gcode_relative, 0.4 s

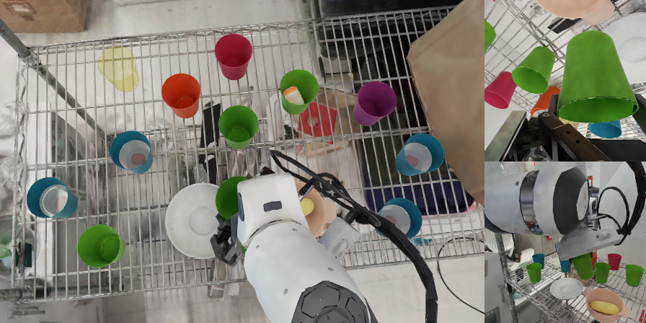R 651 -7 171, 48 20 -85, -71 65 -25, 74. Camera 531 -2 855, 25 -2 -97, -8 -100 0

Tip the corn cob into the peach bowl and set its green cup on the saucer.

G91 G1 X-2.1 Y34.7 Z-16.0 A8.0 B-0.6 C-7.4 S34.1
